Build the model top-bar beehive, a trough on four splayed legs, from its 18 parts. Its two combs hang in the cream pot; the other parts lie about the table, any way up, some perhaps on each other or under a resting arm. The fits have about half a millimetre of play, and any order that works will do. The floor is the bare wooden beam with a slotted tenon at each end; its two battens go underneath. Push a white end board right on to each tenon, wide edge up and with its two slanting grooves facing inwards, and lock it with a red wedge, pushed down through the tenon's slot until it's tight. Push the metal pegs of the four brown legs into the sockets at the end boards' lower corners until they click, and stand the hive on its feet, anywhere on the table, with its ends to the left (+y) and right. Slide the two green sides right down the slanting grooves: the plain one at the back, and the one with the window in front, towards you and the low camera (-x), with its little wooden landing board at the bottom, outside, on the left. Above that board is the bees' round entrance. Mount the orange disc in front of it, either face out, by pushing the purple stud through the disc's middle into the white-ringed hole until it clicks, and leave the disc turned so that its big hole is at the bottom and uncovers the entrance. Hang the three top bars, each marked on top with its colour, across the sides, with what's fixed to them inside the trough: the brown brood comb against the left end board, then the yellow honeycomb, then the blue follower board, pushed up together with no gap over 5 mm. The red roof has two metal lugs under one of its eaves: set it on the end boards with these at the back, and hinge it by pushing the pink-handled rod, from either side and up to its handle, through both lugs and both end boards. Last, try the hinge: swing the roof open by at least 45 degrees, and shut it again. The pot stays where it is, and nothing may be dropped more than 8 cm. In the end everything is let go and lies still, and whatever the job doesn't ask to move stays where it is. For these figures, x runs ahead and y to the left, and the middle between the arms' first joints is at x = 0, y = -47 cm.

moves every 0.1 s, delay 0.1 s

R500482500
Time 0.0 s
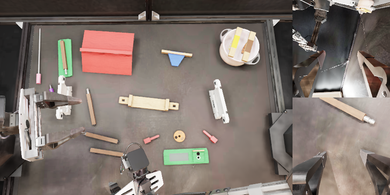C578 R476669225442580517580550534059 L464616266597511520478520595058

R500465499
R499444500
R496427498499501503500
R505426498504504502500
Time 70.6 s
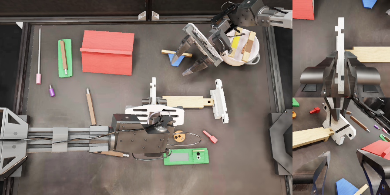C578 R523658307429529436431456557046 L503661284500586550600500500010

L501499498
L501498498
L501498498
L501498498
L501498498
L501498499
hold
L501499499
L500499500
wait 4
L500499500
L501498499
L503498499
L506498500
L508499500
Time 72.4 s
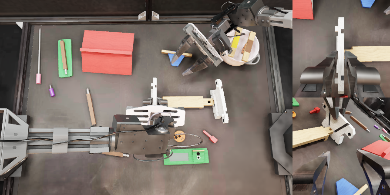C578 R523658307428529436431456557046 L504659284501586550600499500010

L507503500
L508505499
L508505499
L508505500
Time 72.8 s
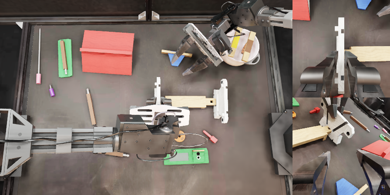C578 R523658307428529436431456557046 L506659284501586550600499500010

L508505499
L508504499
L505505499
L503504500
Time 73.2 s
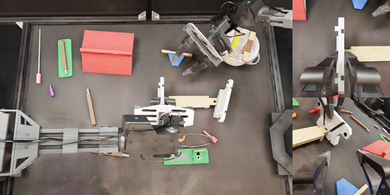C578 R523658307428529436431456557046 L509659283501586550600499500010

L501505500
L500504500
L500505499
L500504500
L500505500
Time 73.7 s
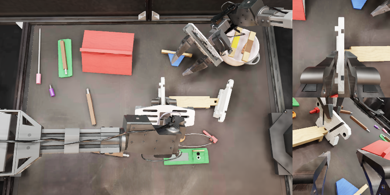C578 R523658307428529436431456557046 L509659283501586550600499500010

L500502500
hold
hold
hold
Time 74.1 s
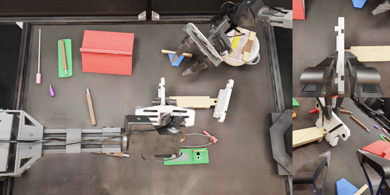C578 R523658307428529436431456558046 L509660283500586550600500500010

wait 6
L500501500500498501491
L501499499499497501491
L504499499
L507499499
L508499501
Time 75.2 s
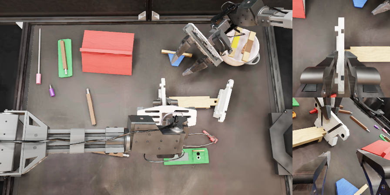C578 R523658307428529436431456558046 L510660283498587550600501502010

L507499500
L508500500
L508500500
L505500501
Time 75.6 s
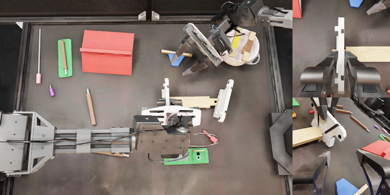C578 R523658307428529436431456558046 L513660283498587550600501502010

L504499501
L503499500
L502500500
hold
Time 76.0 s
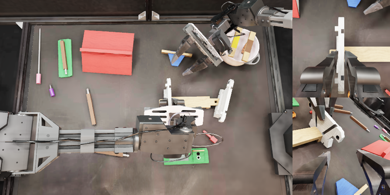C578 R523658307428529436431456558046 L514660283498587550600501503010

L501498500
hold
L500498501
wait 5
L500499500500500500515
L500499500500500500515
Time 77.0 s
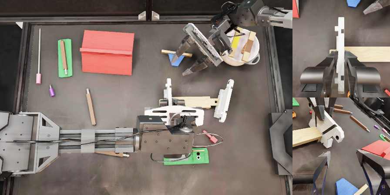C578 R523658307428529436431456558046 L515660283498587550600501502011

L500499501500500500512
hold
hold
hold
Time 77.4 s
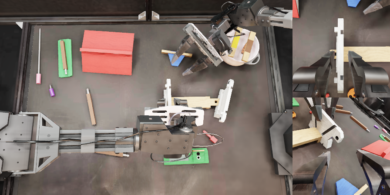C578 R523658307428529436431456557046 L515660283498587550600501502023

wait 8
R505494497503497497484 L500486492
R511487493506493493484 L500474485
R510488494505494494491 L501475485
R510487491506493494500 L492474481497499496500
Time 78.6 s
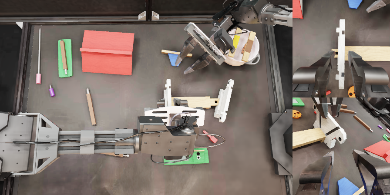C578 R526656306433536434426457552031 L514656281496587550600502503023

R512486489507492493500 L482474479493496494500
R513485487508491492500 L477472481492495493500
R514486486508490491500 L473476480491494493500
R515488485508490491500 L469479480490493493500
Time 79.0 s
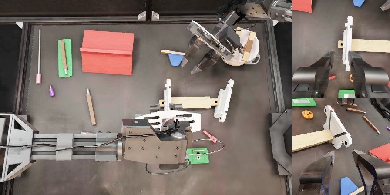C578 R530651303443547432418460541031 L508647275501590543599495509023

R514489487507491491500 L470481481490494493500
R515491488508491491500 L469482480490494492500
R515492488508490491500 L468483479490493492500
R514493488507490492500 L469484480490493493500
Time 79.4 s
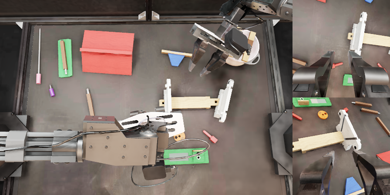C578 R535647299457559432410466528031 L497639269507594532597487519023

R515494489508490491500 L469484480490494494500
R515496489508490491500 L468485479490493494500
R514497490508491491500 L470486480490493494500
R515500490508491491500 L469486479490493494500
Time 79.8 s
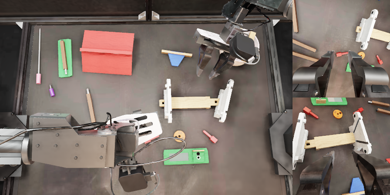C578 R541645296471569434405474515031 L487631263514597522594480529023

R516502490508491491500 L468486480489493493500
R515504490508491491500 L470487480490494494500
R516507489508490490500 L471488481490494494500
R516509489508490491500 L474491483491494495500
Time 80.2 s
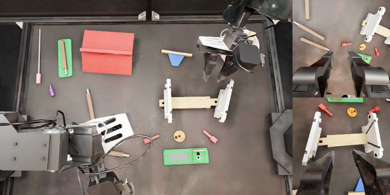C578 R546645293485578439401483502031 L477624258522597512589475538023

R514510490507491492500 L476493483491495496500
R513509492506493493500 L481497486493495497500
R511508493505494493500 L485499488494496498500
R508508494505495494500 L487502490495497500500
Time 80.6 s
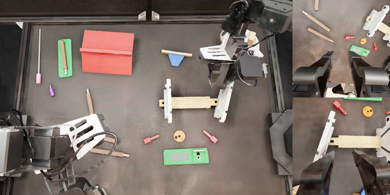C578 R551648291497584445401492492031 L470619254528596506585472545023

R507507495504495495500 L490503490496498500500
R504505497502496497500 L493506493497498501500
R504504497502497498500 L495506493497498501500
R505505496502497497500 L495507493497498501500
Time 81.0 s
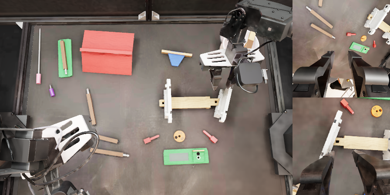C578 R552649290503586448401496488031 L467617252531595504583471548023

R504505496502497497500 L494506493497498501500
R505506495502497497500 L494505493497498501500
R504505496501497497500 L495507493497499502500
R502503497 L497508495498499502500
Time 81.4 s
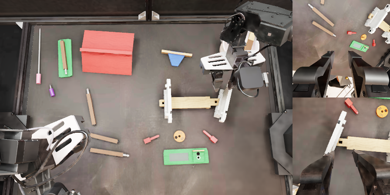C578 R554650289507587451401499485031 L465616251533594502582471550023

R501503498 L499509496499499503500
R501503499 L500510496499500503500
R501503499 L500510496
R500503499 L500510497
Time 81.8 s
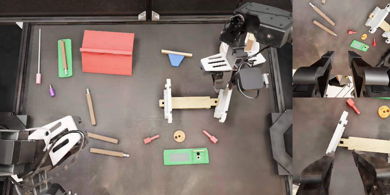C578 R554650289507587451401500485031 L464616250532595501582471550023

R500502499 L501509498
R500503499 L501507499
R500502499 L501505499
L500502499
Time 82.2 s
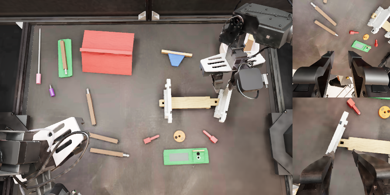C578 R554650288508587451401500484031 L464617250531595501582473550023

hold
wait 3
R502500500500505501500
R505500499500510501500
R508500499500516501500
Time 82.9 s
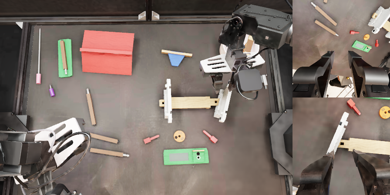C578 R555651287507586450401501488031 L465618250530595501582473550023

R509497501501520501500
R506497502501514501500
R505497501501513501500
R506498501501514501500
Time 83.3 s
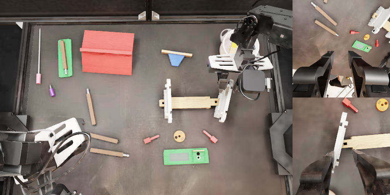C578 R557651287498587450400501505031 L465618250530595501582473550023

R505498501501512501500
R505498501501512501500
R505498500500513501500
R504498501501512502500
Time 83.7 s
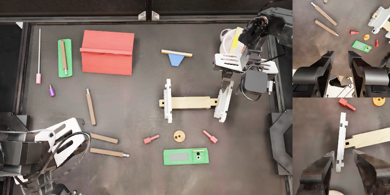C578 R559651286491587451402501520031 L465618250530595501582473551023

R504498502501511502500
R503499502500507501500
R502499502500504501500
R501498502
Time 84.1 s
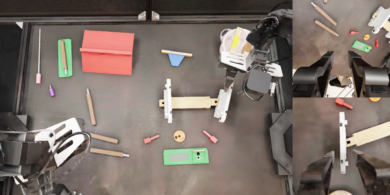C578 R560651286487587452404501527031 L465618250530595501582473551023

R500498502
R500498502
hold
hold
hold
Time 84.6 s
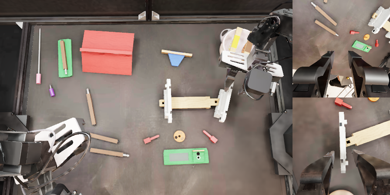C578 R560651287486587453404500528031 L465618250530595501582473551023

hold
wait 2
R499506497
R497512494
R497515492
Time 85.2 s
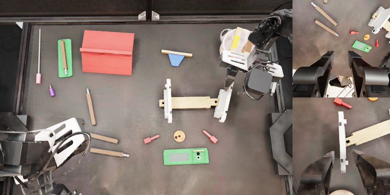C578 R560652287485587453405499530031 L464618250530595501582473551023

R496516491
R497513492
R497511492
R498510494
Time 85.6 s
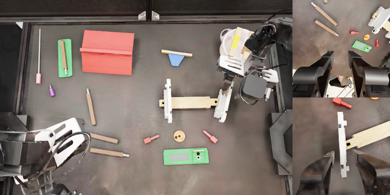C578 R560656285484587454405499531031 L464618250530595501582473551023

R498510493
R498508494
R498508494
R499508494
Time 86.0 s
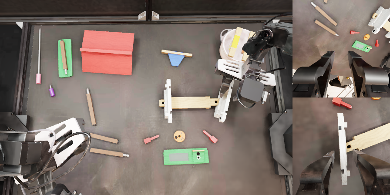C578 R559658283484587454405499531031 L464618250530595501582473551023

R498507495
R499506495
R499505496
R499503496
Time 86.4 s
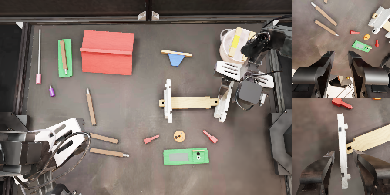C578 R559659283484587454405499531031 L464618250530595501582473551023

R499503497
R500503497
R500502497
R500502498
hold
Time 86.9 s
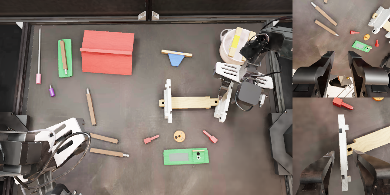C578 R559660282485587453404500530031 L464618250530595501582473551023

hold
hold
R500500500500501500469
R500500500500501500469
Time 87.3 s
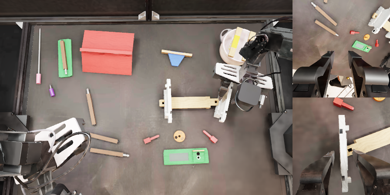C578 R559660282485587453404500529018 L464618250530595501582473551023

R499500500500501500482
R500500501500500500491
R500499501500500500491
R499499501500500500491
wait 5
R500485501501502500491 L508504507501495498513
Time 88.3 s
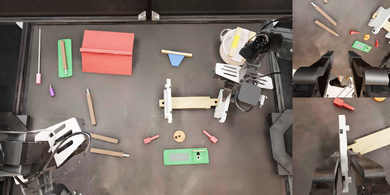C578 R559660282485587453404500529010 L464618250530595501582473550023

R500470501501503500491 L514508514502490496513
R499469501 L514507514502490496507
R500476502501509501491 L517510520502488495500
R500482502501516501491 L522513527503484494500
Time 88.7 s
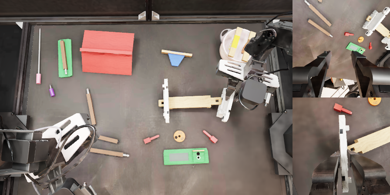C578 R559652281484587453406501534010 L469620253535593506575468558035

R500487502501514501491 L517510523502487495500
R501490501501515501491 L518511524502488494500
R501491500500518501491 L522513528503485492500
R501492501501514501491 L517511524502488494500
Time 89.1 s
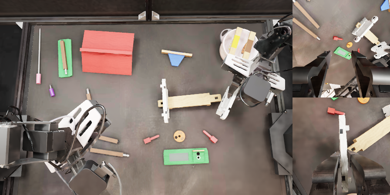C578 R559648282475587458414501552010 L477623261541590514561461569035

R502492501501515501491 L518510525502488493500
R501491500500518501491 L521511528502486490500
R502493501500515501491 L517509523501489492500
R502493502500516501491 L518511525501489491500
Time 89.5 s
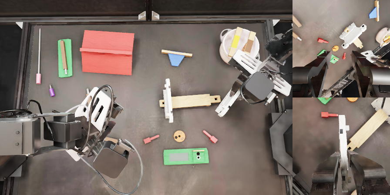C578 R559645281468587463425500566010 L483627268547585522547455576035

R502492501500519501491 L522513528500487489500
R501493502501515501491 L517509523501490491500
R501493502501516501491 L518512524499490491500
R501492501500519501491 L522513526498489488500
